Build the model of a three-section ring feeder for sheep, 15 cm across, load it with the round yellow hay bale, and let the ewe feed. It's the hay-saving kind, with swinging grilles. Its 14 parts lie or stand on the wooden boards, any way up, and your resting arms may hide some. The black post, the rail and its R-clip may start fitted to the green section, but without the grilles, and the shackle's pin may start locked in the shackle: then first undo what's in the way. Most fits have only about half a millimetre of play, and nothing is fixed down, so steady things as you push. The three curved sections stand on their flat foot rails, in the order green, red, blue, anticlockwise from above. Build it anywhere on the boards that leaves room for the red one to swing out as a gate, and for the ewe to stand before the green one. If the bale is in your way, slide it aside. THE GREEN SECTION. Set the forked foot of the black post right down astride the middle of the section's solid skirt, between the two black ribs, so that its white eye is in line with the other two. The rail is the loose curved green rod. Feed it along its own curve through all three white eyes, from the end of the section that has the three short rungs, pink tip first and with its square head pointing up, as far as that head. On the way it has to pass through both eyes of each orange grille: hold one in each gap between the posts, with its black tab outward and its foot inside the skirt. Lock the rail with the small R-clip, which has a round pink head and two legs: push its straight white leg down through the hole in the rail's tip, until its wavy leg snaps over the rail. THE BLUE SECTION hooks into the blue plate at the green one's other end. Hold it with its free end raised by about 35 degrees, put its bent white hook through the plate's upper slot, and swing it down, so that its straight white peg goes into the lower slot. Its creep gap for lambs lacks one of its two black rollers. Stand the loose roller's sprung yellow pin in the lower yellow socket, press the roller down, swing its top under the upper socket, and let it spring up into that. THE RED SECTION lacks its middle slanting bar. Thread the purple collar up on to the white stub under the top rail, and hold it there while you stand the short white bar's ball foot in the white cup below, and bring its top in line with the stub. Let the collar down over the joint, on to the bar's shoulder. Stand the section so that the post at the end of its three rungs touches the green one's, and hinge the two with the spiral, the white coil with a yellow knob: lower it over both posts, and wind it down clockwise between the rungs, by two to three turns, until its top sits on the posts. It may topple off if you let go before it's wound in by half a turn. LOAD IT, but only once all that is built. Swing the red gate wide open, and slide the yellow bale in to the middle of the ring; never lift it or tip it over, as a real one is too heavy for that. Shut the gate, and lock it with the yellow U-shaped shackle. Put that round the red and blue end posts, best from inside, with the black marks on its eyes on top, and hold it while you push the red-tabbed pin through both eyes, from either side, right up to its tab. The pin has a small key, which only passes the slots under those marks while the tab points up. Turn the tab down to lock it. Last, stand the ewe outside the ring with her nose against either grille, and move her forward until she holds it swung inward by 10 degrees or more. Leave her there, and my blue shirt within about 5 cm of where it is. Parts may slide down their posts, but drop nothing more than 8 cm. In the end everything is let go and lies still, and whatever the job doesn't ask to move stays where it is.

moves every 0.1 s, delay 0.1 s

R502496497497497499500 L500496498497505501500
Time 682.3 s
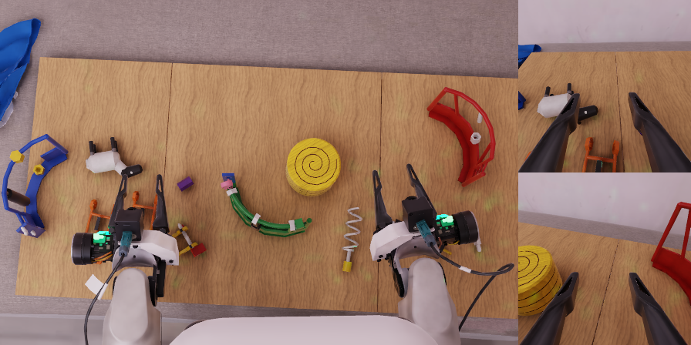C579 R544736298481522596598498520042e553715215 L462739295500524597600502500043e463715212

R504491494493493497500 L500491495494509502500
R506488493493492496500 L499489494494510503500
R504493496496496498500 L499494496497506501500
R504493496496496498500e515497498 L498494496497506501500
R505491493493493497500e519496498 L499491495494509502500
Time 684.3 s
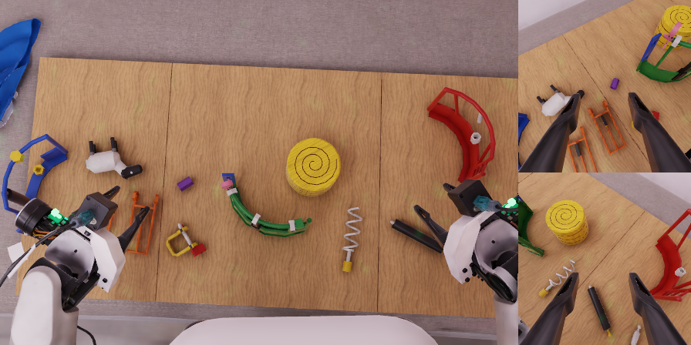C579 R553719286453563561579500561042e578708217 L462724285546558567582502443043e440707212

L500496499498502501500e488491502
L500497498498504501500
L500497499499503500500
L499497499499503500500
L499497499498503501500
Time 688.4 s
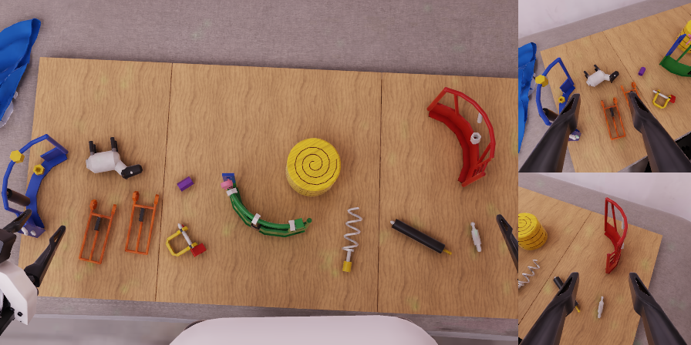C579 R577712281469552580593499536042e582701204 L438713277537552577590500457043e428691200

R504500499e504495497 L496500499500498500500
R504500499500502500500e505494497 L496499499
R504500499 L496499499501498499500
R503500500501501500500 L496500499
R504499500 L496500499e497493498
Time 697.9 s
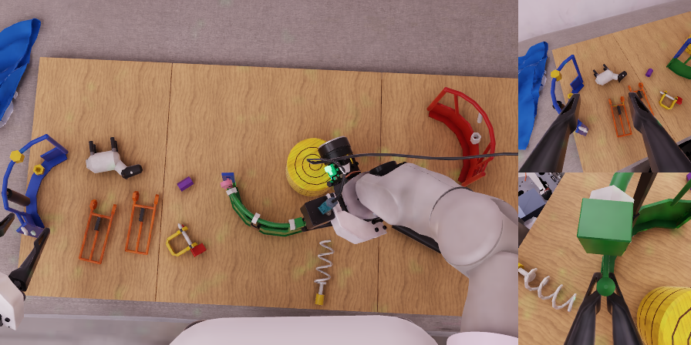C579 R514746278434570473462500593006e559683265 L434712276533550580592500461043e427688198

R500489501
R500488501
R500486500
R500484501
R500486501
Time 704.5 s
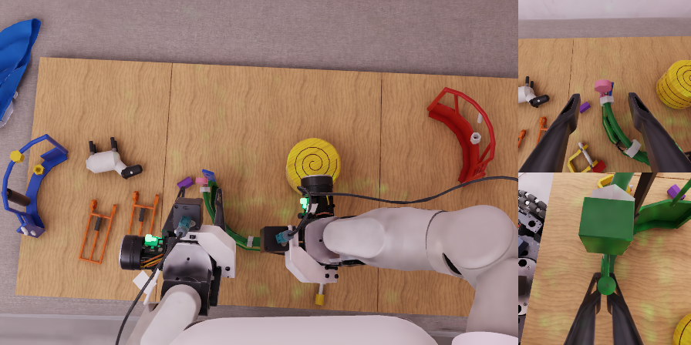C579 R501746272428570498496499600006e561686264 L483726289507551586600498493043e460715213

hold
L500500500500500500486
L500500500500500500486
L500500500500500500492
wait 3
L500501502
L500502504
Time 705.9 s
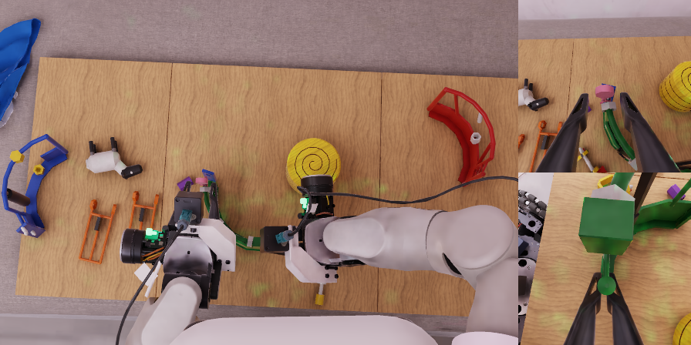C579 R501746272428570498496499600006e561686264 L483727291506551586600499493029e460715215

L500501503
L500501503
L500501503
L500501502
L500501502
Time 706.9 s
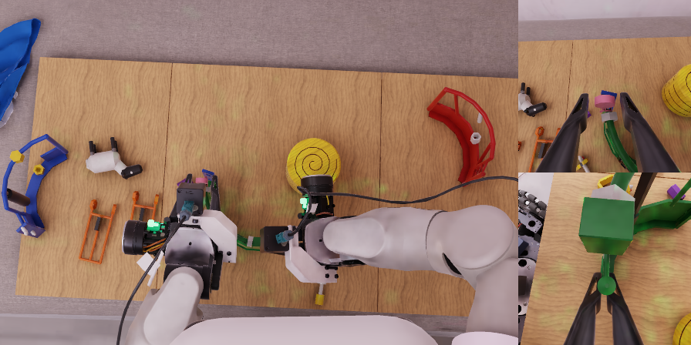C579 R501746272428570498496499600006e561686264 L483729293506551586600499493029e461715217

L500500501500499500471
L500500500500499500471
L500500500500500500485
L500500500500500500487
L500500500500500500487
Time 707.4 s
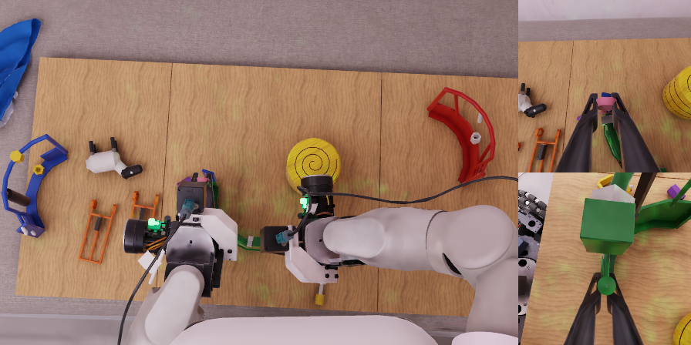C579 R501746272428570498496499600006e561686264 L483729294506551586600499494014e461715217

L500500500500500500487
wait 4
L500498500
L500497500
L500496500
L500495500
L500493500
L500492501
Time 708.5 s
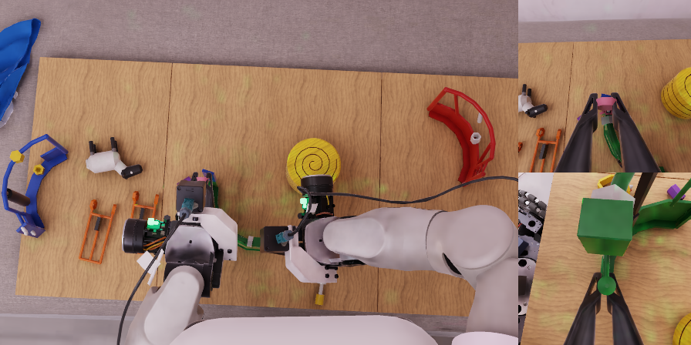C579 R501746272428570498496499600006e561686264 L483727294506551586600499494014e461715218

L500491501
L500491501
L500495500
hold
hold
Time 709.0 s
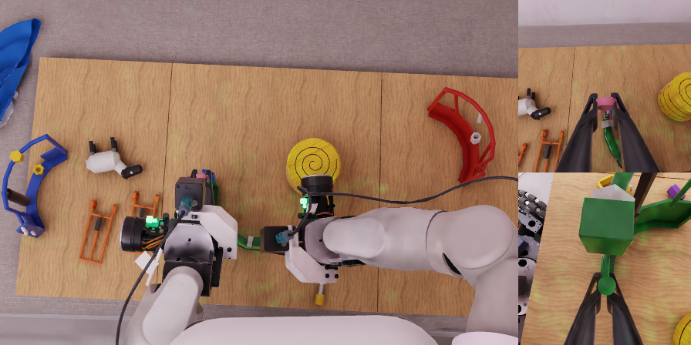C579 R501746272428570498496499600006e561686264 L483724294506551586600499494014e461715219

hold
R500500499500500500515
R500500499500500500515
R499500499500500501511
hold
hold
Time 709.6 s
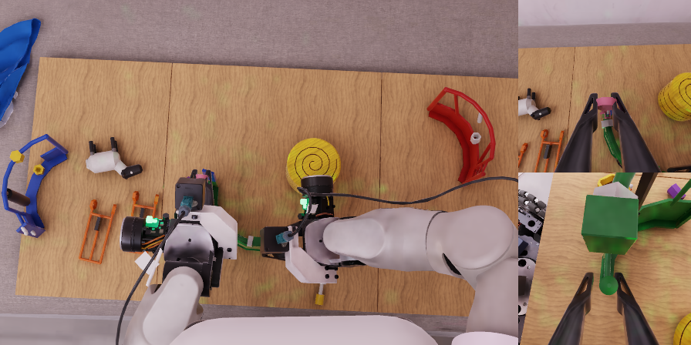C579 R501746272428570498496499600019e561686264 L483724294506551586600499494014e461715219

hold
R501498500 L500499500
R503497500 L500498500
R504496501 L500498500
R503496501 L500497501
R503497500 L500497501
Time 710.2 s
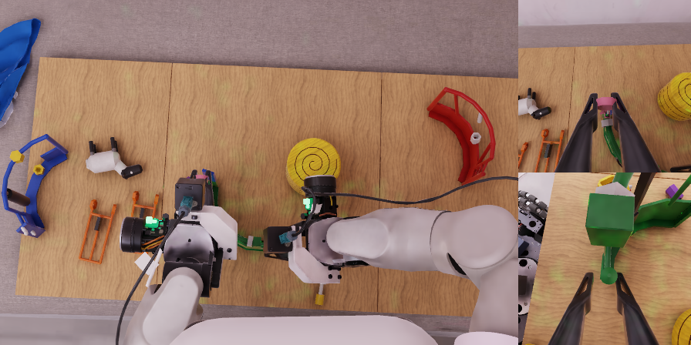C579 R502745272428569498496499600019e562685264 L483723294506551586600499494014e461715219

R503498500 L500497501
R503498500 L500498500
R503497500 L500498500
R503497500 L500498501
R502497500 L500498501
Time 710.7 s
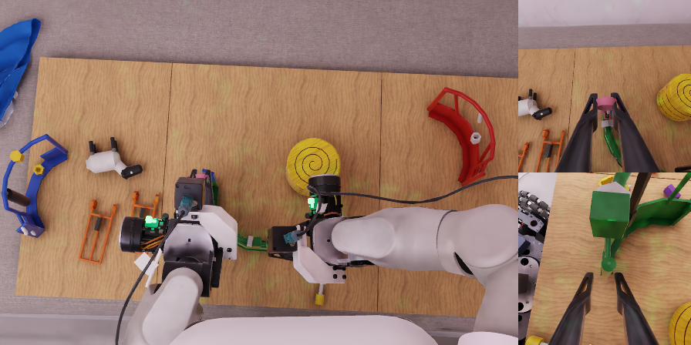C579 R503744272428569498496499600019e563684264 L483722294506551586600499494014e461715219

R502498500 L500498500
R503498500 L500498500
R503497500 L500498500
R502497501 L500497500
R502498501 L500497500
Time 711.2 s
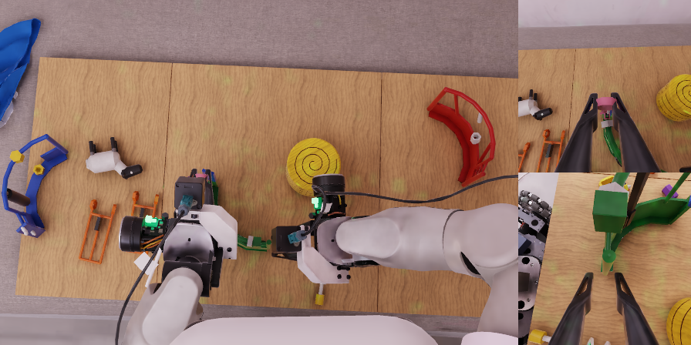C579 R504743272428569498496499600019e565683264 L483722294506551586600499494014e461715219

R502499500
hold
hold
hold
L501500501500502501490e497499503
L504500503499508505490e490498510
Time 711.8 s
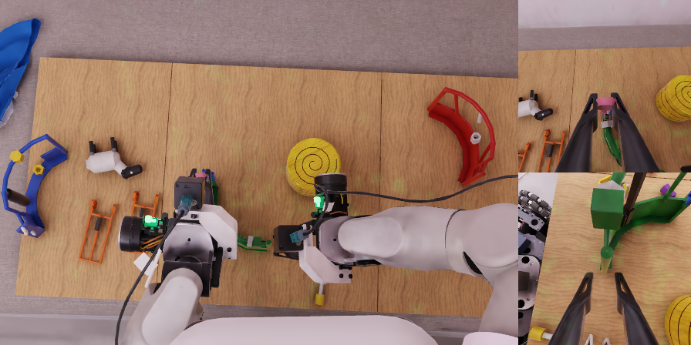C579 R505742272428569498496499600019e565683264 L483721294506551586600500493014e460714220

L506501505497515511490e481495518
L503501506495520517490e473490525
L495503507493522523490e468484529
L483504507491520528490e465477531
L470503507490516530490e464471528
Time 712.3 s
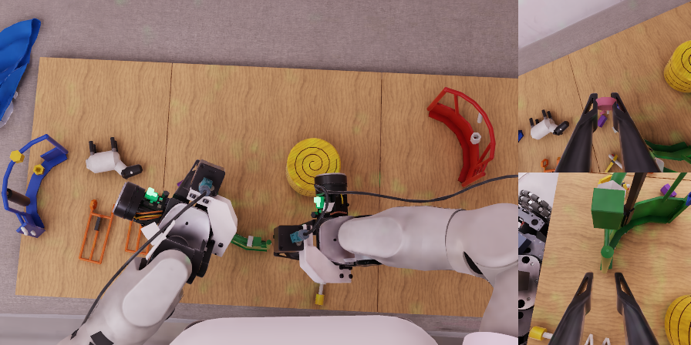C579 R505742272428569498496499600019e565683264 L483723296515563577589525462014e448709230

L458500507489511531490e466467523
L452496506489506530490e471466518
L452493504491503525490e476469512
L460492503493500519490e482475506
L475494501496499512490e490485503
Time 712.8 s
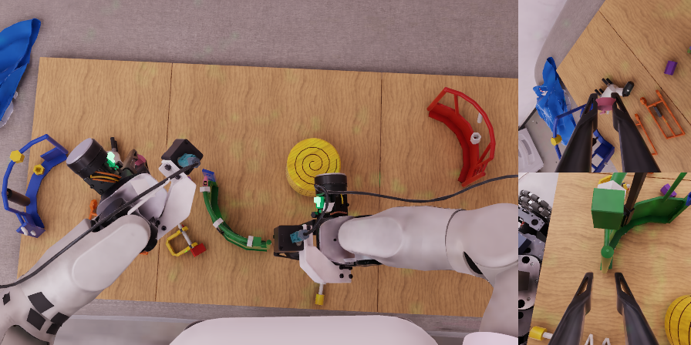C579 R505742272428569498496499600019e565683264 L462722298490578561562553443014e433695239

L490497500499500504490e496494501
L498499500
hold
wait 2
L502526483487503500490e501504497
L507578439459509498490e502513487
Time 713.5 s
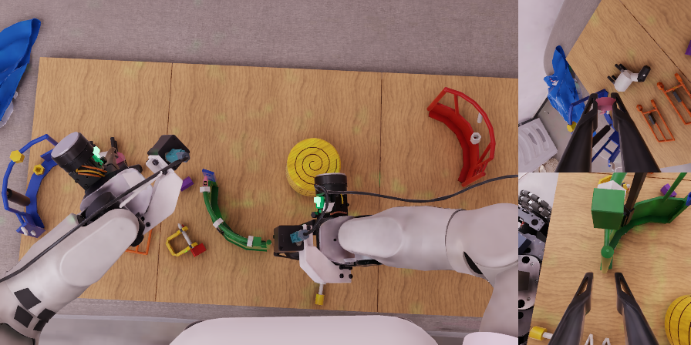C579 R505742272428569498496499600019e565683264 L457722297485581557559554439014e431692239

L510605395439513496490e503519479
L507577402450510495490e503515481
L503531453478504497490e501507490
L500506489495501499490
L500500499
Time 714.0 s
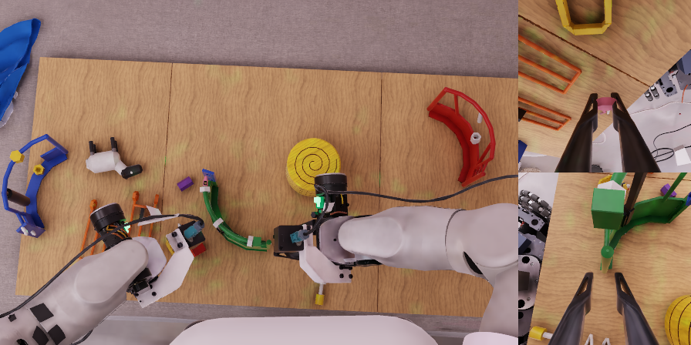C579 R505742272428569498496499600019e565683264 L461754263495600496549499413014e432697233

hold
hold
L500502500
L500503500
L500504500500500501490
L500504499
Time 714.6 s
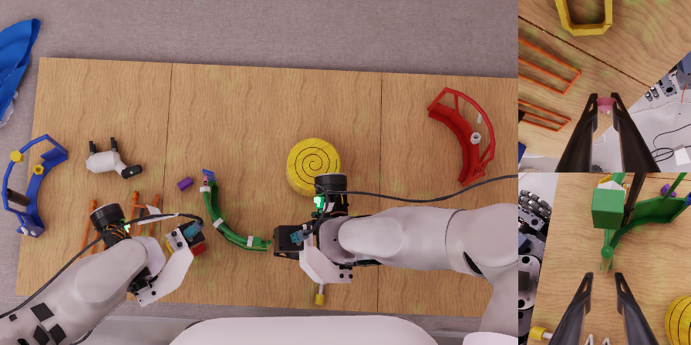C579 R505742272428569498496499600019e565683264 L461755263495600496549499413014e432697233

L501504499
L501504499
L500504499e499497505
L500503499e499496505
L499502501
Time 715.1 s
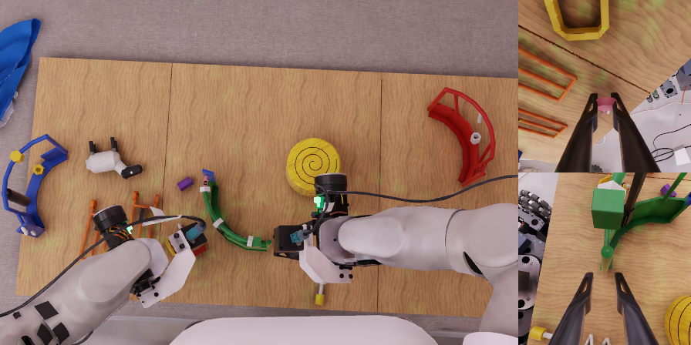C579 R505742272428569498496499600019e565683264 L461756263495600495549499413014e433698234

L500503500
L500503500
L500502500
hold
hold
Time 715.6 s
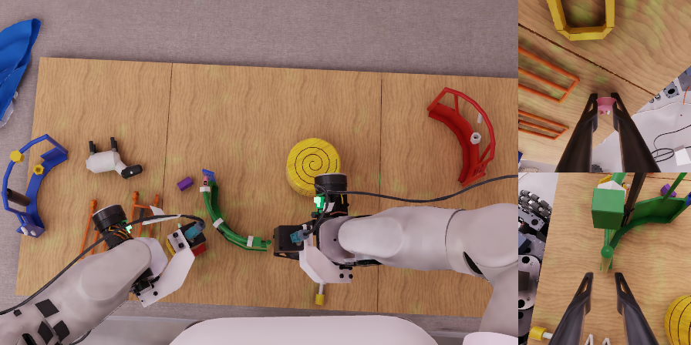C579 R505742272428569498496499600019e565683264 L461757263494600496549499413014e433697235

hold
hold
L500501500500499500516
L500501500500499500516
L501500500500500500512
L501500500
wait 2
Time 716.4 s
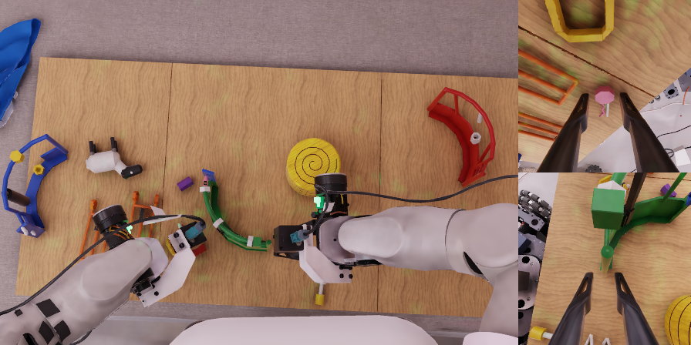C579 R505742272428569498496499600019e565683264 L461758263495600496550499413028e433697235

L500494500
L501488500
L500485502
L500487502
L499493502
L499497502
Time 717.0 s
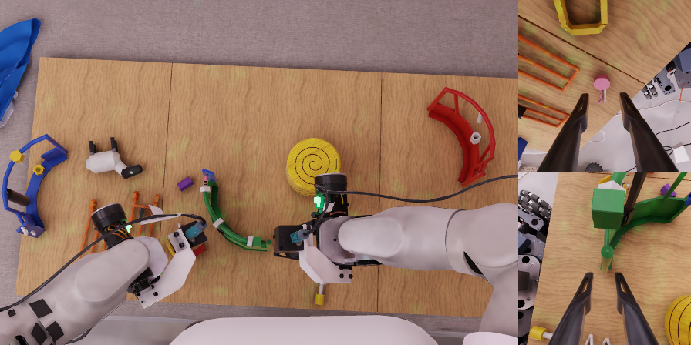C579 R505742272428569498496499600019e565683264 L461753263494600495549499413028e432696235

hold
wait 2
R499494500500500498506
R499488500499500496506
R498485501500501496500
R498485501500501496500
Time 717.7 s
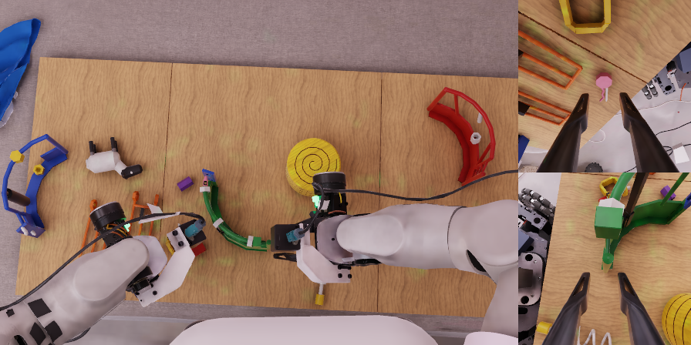C579 R505739272431572498496500600024e565680265 L461752263494600496550499413028e431696235

R498485501500501495500
R498485501500501495500
R498485500500500496500
R499490501
R498490501500501494500
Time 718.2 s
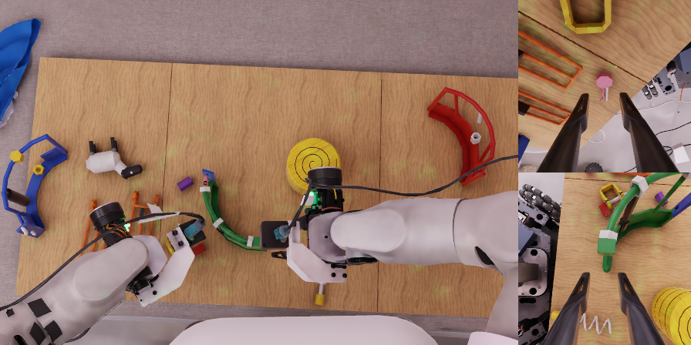C579 R504732272437577498497500600024e565674266 L461752263494600496550499413028e431696235

R497488500500502489500
R495485500500501488500
R495492500500502486500
R495497500500502485500
R496500500500501490500
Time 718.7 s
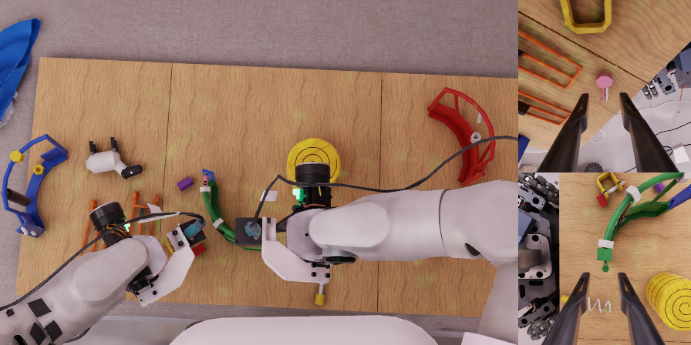C579 R503728272455589499501501600024e561669268 L461752263494600496550499413028e431696235

R496500502500501490500
R496501502500502488500
R495500501500501489500
R497499501500501490500
R497498501500502490500
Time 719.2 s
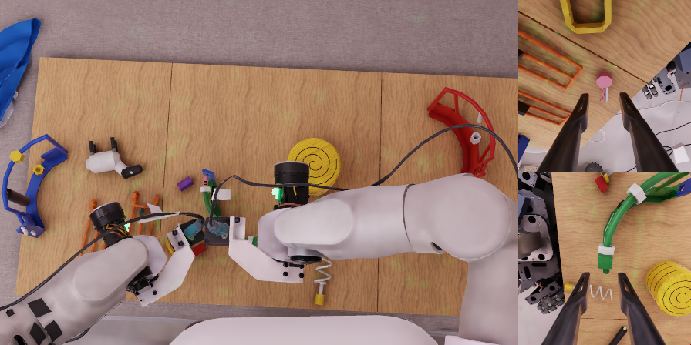C579 R501728272474597499503501600024e552666269 L461752263494600496550499413028e431696235

R496498501500502490500
R496499501500501492500
R496495501500502488500
R496492501500503484500
R495494501500501490500
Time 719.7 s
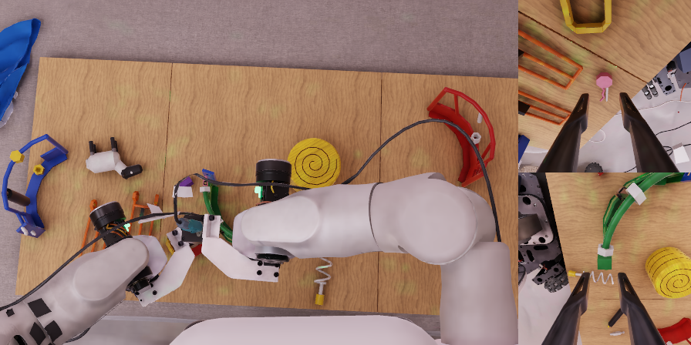C579 R500727272495600499506501600024e544665269 L461752263494600496550499413028e431696235

R497498500
hold
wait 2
R500502500
R500504500
R500506500
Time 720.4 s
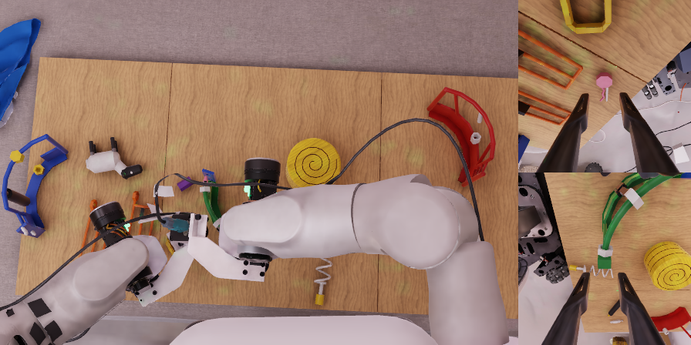C579 R499726272500600500507500600024e541664268 L461752263494600496550499413028e431696235

R500505500
R500505500
R500505500
R500504500e504509501
R500504500e504510501
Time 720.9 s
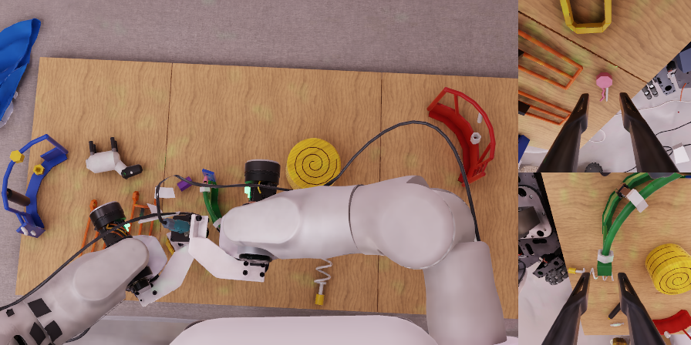C579 R499728272501600500506500600024e540666268 L461752263494600496550499413028e431696235

R501504500
R501504501501501500500
R501504501
R500504500
R500504500
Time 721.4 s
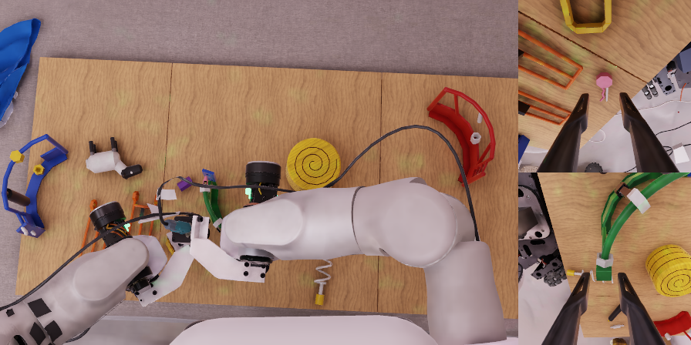C579 R499730272500600501507499600024e541669268 L461752263494600496550499413028e431696235

R500504500
R500504500e503509500
R500503500500500500475e503508500
R500502500499501501475
R500500500500500500488
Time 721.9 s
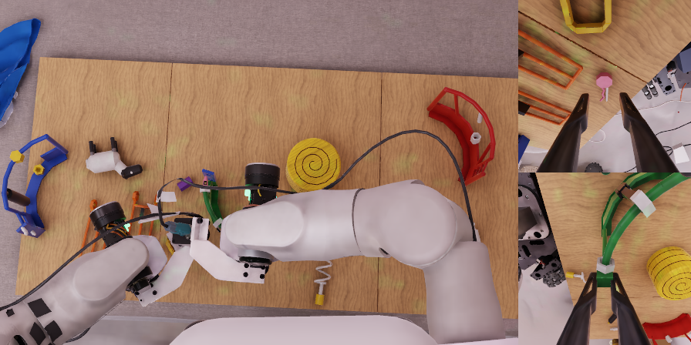C579 R499731272500600501507499600012e542671268 L461752263494600496550499413028e431696235

R500500500500500500490
R500500500500500500490
R500500500500500500490
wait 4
R502500500499497501490
R504500500499494503490
R505500500499492502490
R506500500500492500490
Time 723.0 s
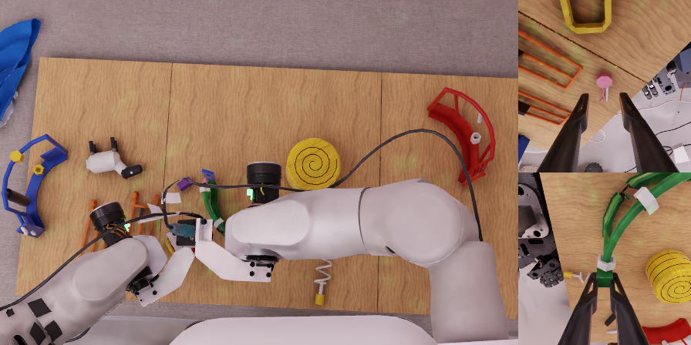C579 R500731272498600499501501600011e543671268 L461752263494600496550499413028e431696235

R505500500500494500490
R504500500500495500490
R504500500500494500490
R504500500500494500490
R503500500500496500490
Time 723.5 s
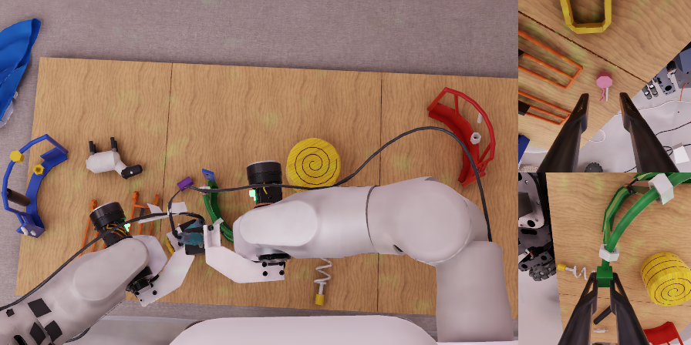C579 R502731272498600499489501599011e545670269 L461752263494600496550499413028e431696235

R503500500500496500490e505504500
R504500500500495500490e506504500
R504500499500495500490
R503500500500495500490
R503500501500495500490
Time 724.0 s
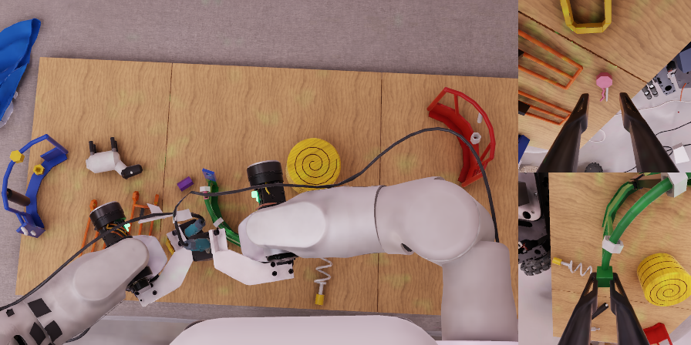C579 R504731272498600499481500598011e547670269 L461752263494600496550499413028e431696235

R504500501500495500490
R504500501500495500490
R504500500500495500490
R502500500
hold
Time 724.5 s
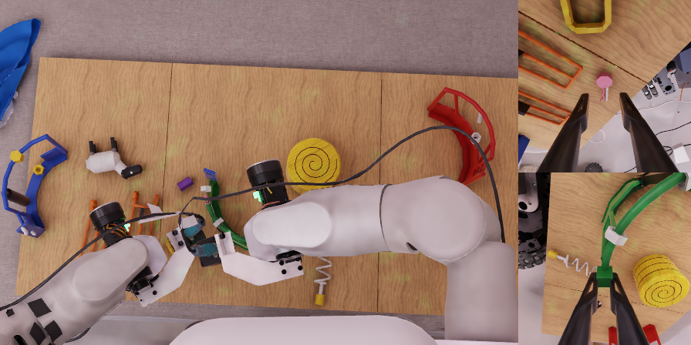C579 R505731272498600499473501596011e548670269 L461752263494600496550499413028e431696235

hold
hold
R503500501500496499490
R506500502500492499490
R507500503501490499490
R507500502500490500490
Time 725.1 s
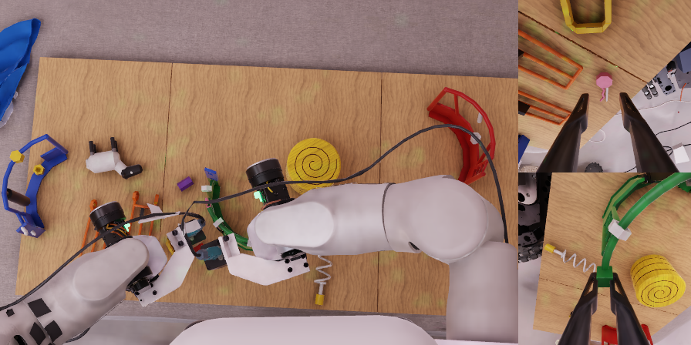C579 R507731273499600499465501594011e548669269 L461752263494600496550499413028e431695235

R506500501500491500490 L500496504500495501485
R506500502500493500490 L500492508499489501485e500493510
R505500502500494500490 L501491510499488501492e500492512
R505500502500493500490 L498493512499488502500
R505500502500491500490 L499495512498486501500
